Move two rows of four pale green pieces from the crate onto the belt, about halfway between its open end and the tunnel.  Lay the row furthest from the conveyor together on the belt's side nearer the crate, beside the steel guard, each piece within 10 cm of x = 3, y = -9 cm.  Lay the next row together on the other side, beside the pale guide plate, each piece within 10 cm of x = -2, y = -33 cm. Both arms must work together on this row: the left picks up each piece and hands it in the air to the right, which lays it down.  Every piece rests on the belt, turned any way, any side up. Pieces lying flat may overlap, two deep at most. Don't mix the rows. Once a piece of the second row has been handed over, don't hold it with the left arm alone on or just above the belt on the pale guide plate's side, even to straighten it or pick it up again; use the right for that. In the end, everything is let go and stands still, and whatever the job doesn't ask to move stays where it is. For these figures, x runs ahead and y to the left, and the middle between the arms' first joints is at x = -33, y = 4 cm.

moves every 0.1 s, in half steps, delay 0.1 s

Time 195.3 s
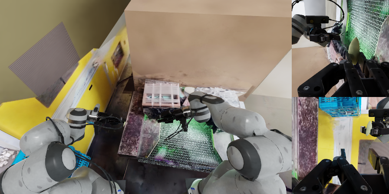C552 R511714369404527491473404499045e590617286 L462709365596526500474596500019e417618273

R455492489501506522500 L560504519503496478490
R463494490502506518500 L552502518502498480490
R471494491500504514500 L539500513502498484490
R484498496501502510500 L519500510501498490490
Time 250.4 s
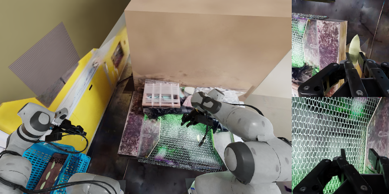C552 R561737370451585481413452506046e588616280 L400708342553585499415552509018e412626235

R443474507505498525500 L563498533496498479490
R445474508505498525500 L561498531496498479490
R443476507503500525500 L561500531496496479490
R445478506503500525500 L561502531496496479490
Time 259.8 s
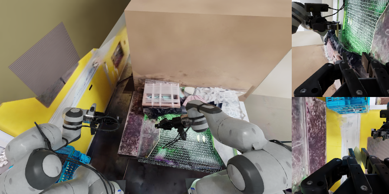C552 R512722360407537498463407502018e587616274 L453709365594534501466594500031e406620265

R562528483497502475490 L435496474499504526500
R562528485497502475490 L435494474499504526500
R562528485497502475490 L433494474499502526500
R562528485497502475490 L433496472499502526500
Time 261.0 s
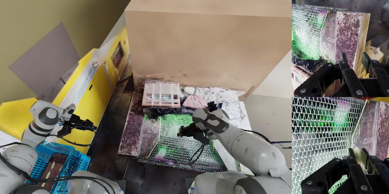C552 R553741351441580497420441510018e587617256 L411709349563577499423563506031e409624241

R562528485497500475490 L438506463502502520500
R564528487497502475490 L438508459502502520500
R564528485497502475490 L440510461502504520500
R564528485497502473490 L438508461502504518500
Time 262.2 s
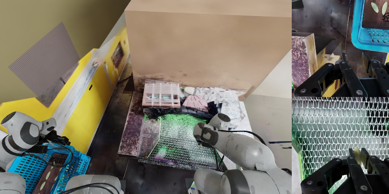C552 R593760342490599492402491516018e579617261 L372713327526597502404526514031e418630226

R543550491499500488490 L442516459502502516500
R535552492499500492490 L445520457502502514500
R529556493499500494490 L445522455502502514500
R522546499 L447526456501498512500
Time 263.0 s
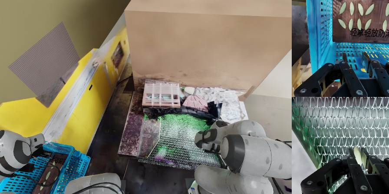C552 R605778339499600491401500516018e587616285 L350722310507600505401506513031e424633219

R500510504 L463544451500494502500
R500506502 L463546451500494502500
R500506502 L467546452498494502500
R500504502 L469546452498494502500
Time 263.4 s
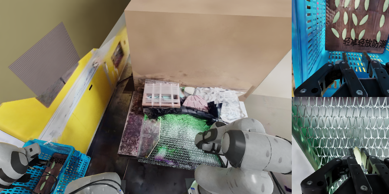C552 R605780339499600491401500516018e589617288 L342731300505600506400504509031e425633219

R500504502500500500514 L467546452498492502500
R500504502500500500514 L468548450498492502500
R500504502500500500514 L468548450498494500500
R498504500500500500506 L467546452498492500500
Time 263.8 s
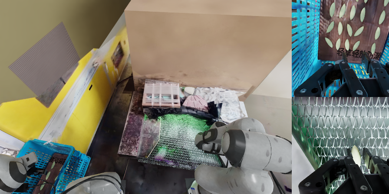C552 R605780339499600491401500516029e589617288 L336741290504600506400504503031e424632221

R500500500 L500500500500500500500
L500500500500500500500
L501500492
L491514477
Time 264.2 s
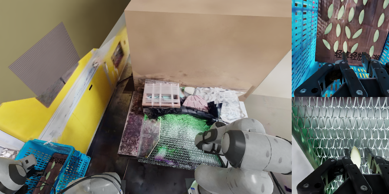C552 R605780339499600491401500516032e588617288 L334743288504600507400504501031e423631222

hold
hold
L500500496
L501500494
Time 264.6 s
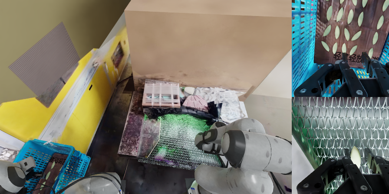C552 R605780339499600491401500516032e588617288 L334744287504600507400504501031e422631222

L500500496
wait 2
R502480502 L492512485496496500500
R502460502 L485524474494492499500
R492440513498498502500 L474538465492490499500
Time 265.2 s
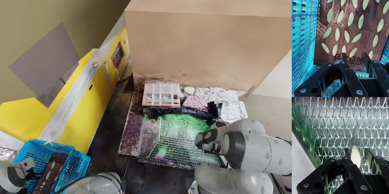C552 R605777339499600491401500516032e587617285 L333745285504600505400504498031e421630224

R481436522496498504500 L472542465492488497500
R481444528495498505500 L470540466492488497500
R478454538493498505500 L470540466494488499500
R471464545493498507500 L470544462492486499500
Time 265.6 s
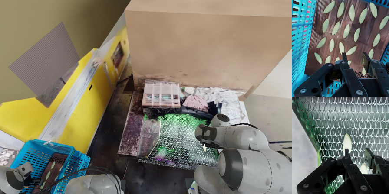C552 R603765344498599488401499514032e581616273 L328753278505600500401505489031e415628230

R468466551493498507500 L472544461492488499500
R470466551491498507500 L470542462492488497500
R470466551491498507500 L468544460490486497500
R468466551491498507500 L468544460492488499500
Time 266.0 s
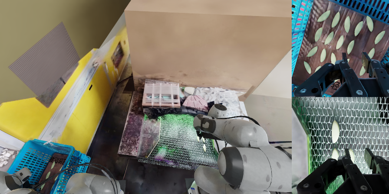C552 R597758354494598483401496513032e581616276 L322762269507600494402506479031e406628235

R470466549493496507500 L470544464492488499500e454532481
R470464551493496505500 L471546458492486497500
R468466551491498505500 L471546458492488497500
R483482526494500503500 L468546460490488497500
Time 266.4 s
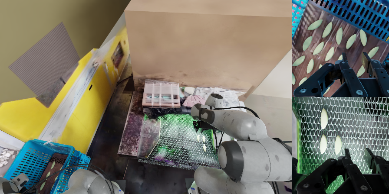C552 R591750365490597478401492511032e583616281 L317771261510599490405506469031e397634232

R497498508 L471546458488486499500
R502504496 L470542462492488497500
L477548471494490497500
L483548474494492499500
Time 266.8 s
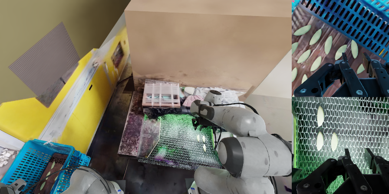C552 R589749367489597476401491511032e584616284 L311780253512598485408505460031e389641229

L488548484494494499500
L489538489
L491518489
L497516494
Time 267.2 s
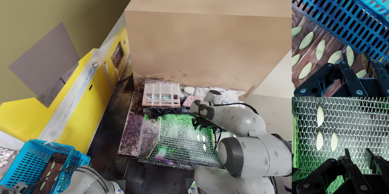C552 R589749367489597477401491511032e584616284 L309788250514597482410505457031e384647227

L498518498
L500524500
L498522500
L498516498
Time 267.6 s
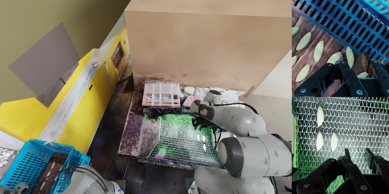C552 R589749367489597477401491511032e584616284 L309792250514597482410505457031e382650227

L498516498498498500500
L498518500
L498516500
L498508498e497510492
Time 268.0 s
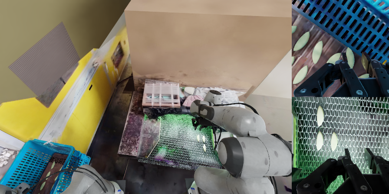C552 R589749367489597477401491511032e584616284 L309795250514597482410505456031e381651226

L498504498e501506492
hold
hold
hold
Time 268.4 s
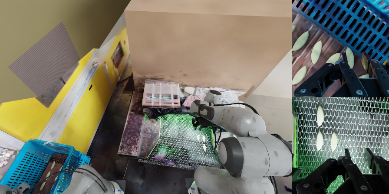C552 R589749367489597477401491511032e584616284 L308795250514597482410505456031e380653226

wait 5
L500510498
L502522498500498502500
L502538498500496504500
L500540500500496504500
L498526500
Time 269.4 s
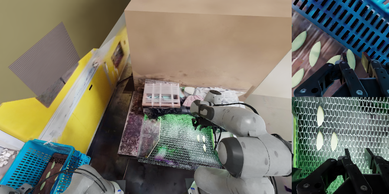C552 R589749367489597477401491511032e584616284 L309800249513597482411503454031e379655225

L496518500498498502500
L498518498
L500518500
L498516500
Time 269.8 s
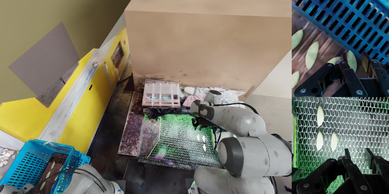C552 R589749367489597477401491511032e584616284 L309805249513597481412502453031e377658225

L498512500
L500516502
L500514502
L498512500
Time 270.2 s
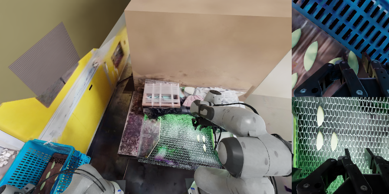C552 R589749367489597477401491511032e584616284 L309807250513597481412502453031e376660224

L498512500
L498514500
L498512500500500502468
L498512500500500502468
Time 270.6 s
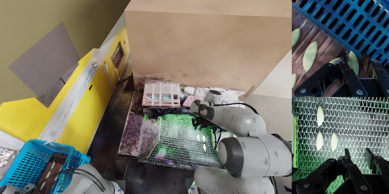C552 R589749367489597477401491511032e584616284 L309808250513597481412502453030e375661224

L498510500502498502470
L496512498502498502480
L498512498502500502481
L500512498500500500481
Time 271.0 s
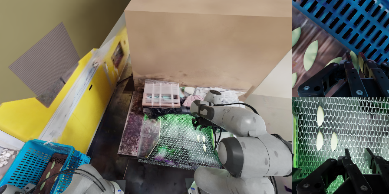C552 R589749367489597477401491511032e584616284 L309808250512597481412502452018e375660224

L500512498500500500481
L500512498
L500512498
L500512498
L500512498
L500512498
L500512498
L500510498
L500510498
L500512498
L500512498
L500510498
L500510498
L498494498
L498478496
L502450500502502500490
L507428505504506500490
L511432505504506500490
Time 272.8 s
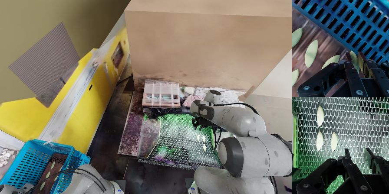C552 R589749367489597477401491511032e584616284 L308802250511598481412501453018e378657225

L518440514508508501490
L523444527512514501490
L525436531512516501490
L518454518508510501490
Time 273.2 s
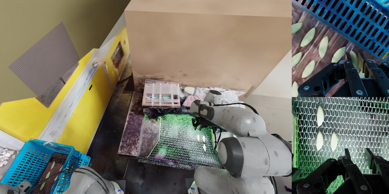C552 R589749367489597477401491511032e584616284 L311789254509599486408503461018e386647225

L520458522508510501490
L522454533512516503490
L528438535514518504490e559462497
L524454521508512501490e545474495
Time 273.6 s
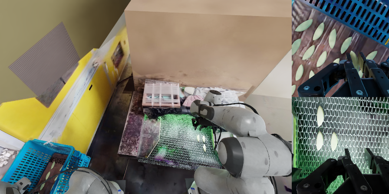C552 R589749367489597477401491511032e584616284 L315779260506600492404503471018e394640226

L524462523508510499490
L524456533510514501490
L529442542510514501490
L524460521506510501490
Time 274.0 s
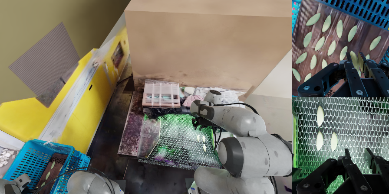C552 R589749367489597477401491511032e584616284 L319769266504600498402504480018e402635225

L523464527506510501490
L526458535506512501490
L535446542506512501490
L524466523504508498490
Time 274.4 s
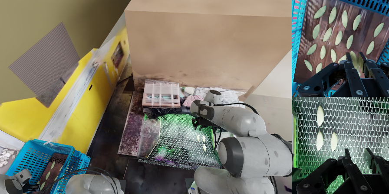C552 R589749367489597477401491511032e584616284 L323759273503600502401503489018e411631226

L523470525504506498490
L528464537504510498490
L535450544504510500490
L535454542502508498490
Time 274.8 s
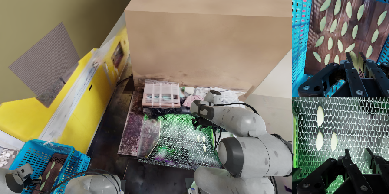C552 R589749367489597477401491511032e584616284 L328751280503600504400503496018e417631224

L535458542502508498490
L535458546502510498490
L535456546500508498490
L537458543500506498490
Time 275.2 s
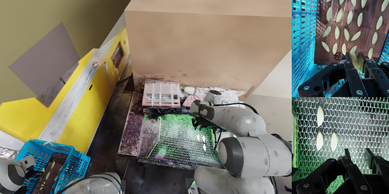C552 R589749367489597477401491511032e584616284 L334741289503600505400503502018e422631222

L535460544500508498490
L535460546502508498490
L535458544500508498490
L535458546500508498490
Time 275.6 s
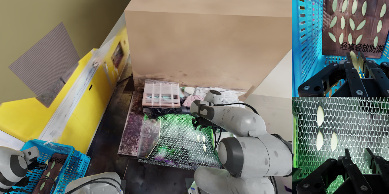C552 R589749367489597477401491511032e584616284 L341732298504600505400504508018e425632220

L539462547500506496490
L539464547501506494490
L541464545499506494490
L545466545499504492490
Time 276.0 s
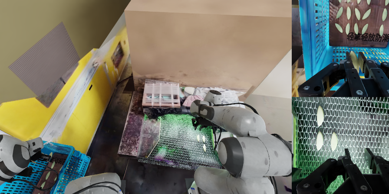C552 R589749367489597477401491511032e584616284 L348723308506600505401505513018e425633219

L549470546499502490490
L549474544499502488490
R488494501501500506513 L553478542498502486490
R477490503501498510513 L557484543496500483490
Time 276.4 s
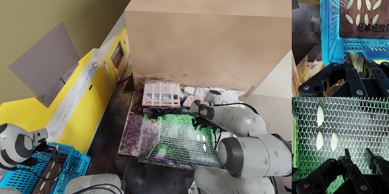C552 R589749367488597477401491511033e584616284 L358717317513599504402512515018e422632221

R473486503501498510511 L558486541496500483490
R461480506502500514500 L558488541498500484490
R447476506503500523500 L562490537498498482490e491484527
R443472507503498525500 L562492537496496479490e490482531
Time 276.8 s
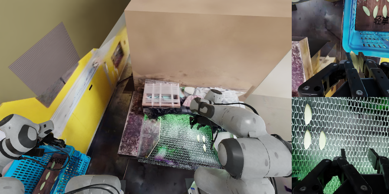C552 R581746368479595478402480510045e584616283 L370713325524597502404524515018e418630224

R445474510503498523500 L560492537494496481490
R443474509503498523500 L560490539496498481490
R441472507503498525500 L562492537496498481490
R443472507503498525500 L562492537496496479490
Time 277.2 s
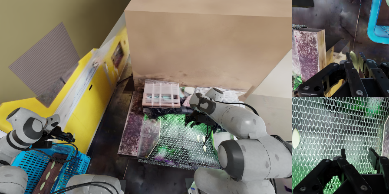C552 R569741371463591480407463508045e583616282 L383711333537593500408537511018e416628230

R443472509503498525500 L562492539496498479490
R441474509501498522500 L560492539496498479490
R441474509501498524500 L560494535496496479490
R440474511503498525500 L562496535498496480490
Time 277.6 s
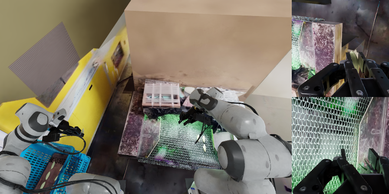C552 R556735373447583481415447505045e583616283 L396709340550587498414550509018e413626235

R445474510503500525500 L563496533498498480490
R443474509503498523500 L565498534497498477490
R443474509503498525500 L565500534497496477490
R443476509503500525500 L563500533499496478490
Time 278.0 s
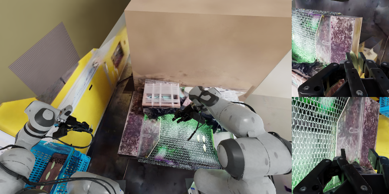C552 R544729375434573483426433503045e583616284 L410708347562578498422562506018e410624240

R445476508503500525500 L563500533499496478490
R443476507503500525500 L565502532499498476490
R443476507503500525500 L565504534499498478490
R445480508503500523500 L565504532499496478490
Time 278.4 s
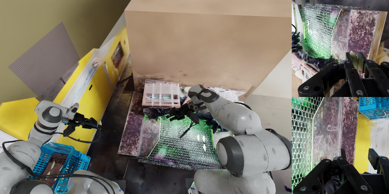C552 R532724377421560484439420501045e583617287 L423707353574567498433574504018e408623246

R445480506501502522500 L565504528499496476490
R445478506501502524500 L565506528499496476490
R447480504503502525500 L565508528499496476490
R447482504503502525500 L567508528499498476490
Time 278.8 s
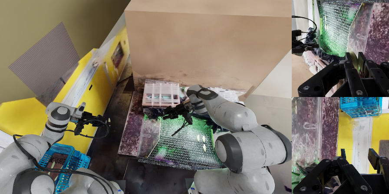C552 R520720378412545486454411500045e583618290 L437706358585553498447585502018e406622253

R447482502503504523500 L565510528501498474490
R449482502501504524500 L565512528501496474490
R450482500501504524500 L565512526499496474490
R450486500501504524500 L566512524499496476490
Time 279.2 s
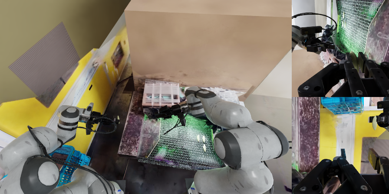C552 R509716379405529489471404500045e583618294 L452707363593536499464593501018e406620263

R450486500501506522500 L566510524501496476490
R452486498501506522500 L566510524501496474490
R458486499502506520500 L558512521499496476490
R474492499502504514500 L534512516500498486490
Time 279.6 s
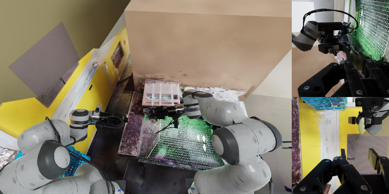C552 R499713379401513494487401500045e582620299 L466708366598518501482598500018e411619275

R484494498501502510500 L526506515501498490490
R486494496499502508500 L523502513499496488490
R484496498501502506500 L529508511499496488490
R486498498501502506500 L527512511501498492490
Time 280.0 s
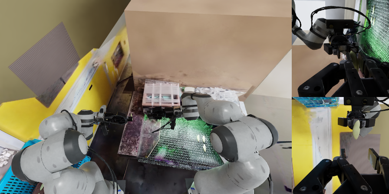C552 R495711379400505496495400500045e582621301 L473709368600508501492600499018e423618286

R490496499 L517506512501498494490
R492498497500500504500 L509502509501496494490
R492496497 L509504507
R492496499502500504500 L509506505500498496490
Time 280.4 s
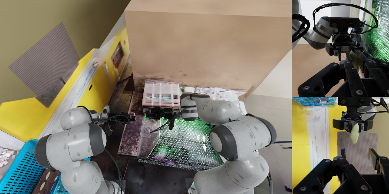C552 R493711379400503497497400500045e582621302 L477709370600503502497600499018e435619293

R492496499 L511506507500498496490e531510524
R494498499500500504500 L511508507500498496490
R496498498 L505506507
L500504504
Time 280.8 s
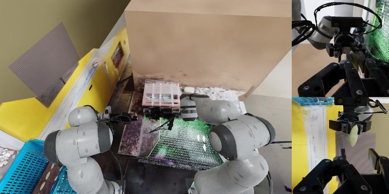C552 R492711379400501497499400499045e582621303 L480710370600500502500600499018e440621296

L496504504
L498504502
L498504502
L498504502
L498504502
L498504502
hold
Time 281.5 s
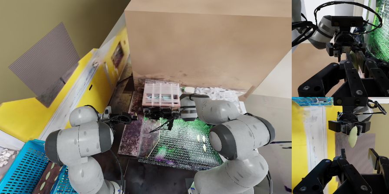C552 R492711379400500497500400499045e582622303 L480710371600500502500600499018e440621297

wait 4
R482500502
R462502502
R451504502500500500490
R457506503500500500490
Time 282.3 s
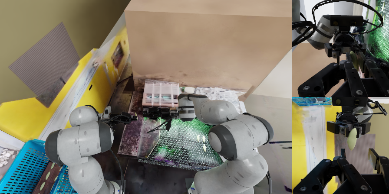C552 R487710379400500497500400499044e581622303 L479710371600500503500600499018e440621297

R471504505500502500493
R481504504
R482502502
R483502504
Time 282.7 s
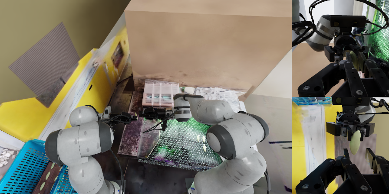C552 R481711379400500497500400499036e579622305 L479710371600500503500600499018e440621297

R481502504
R484504502
R488502503
R486502502
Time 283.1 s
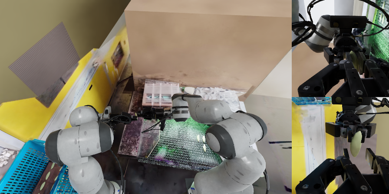C552 R478710379400500497500400499036e579623305 L479710371600500503500600499018e440621297

R484502502
R488504503
R496504504500500500464
R500502504500500500464
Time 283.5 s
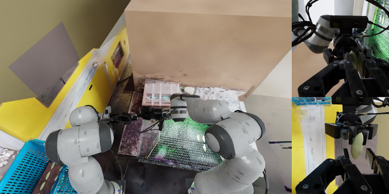C552 R476710379400500497500400499034e578623306 L479710371600500503500600499018e440621297

R500502502500500500468
R500502502500498500478
R498500502500498500482
R498500502500500500482
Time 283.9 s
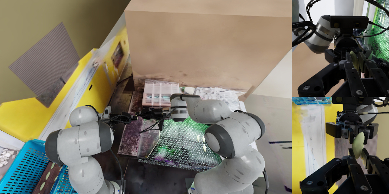C552 R476711379400500497500400499018e578623306 L479710371600500503500600500018e440621297

R500500500500500500482
hold
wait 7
L500500500500500500514
L500500500500500500514
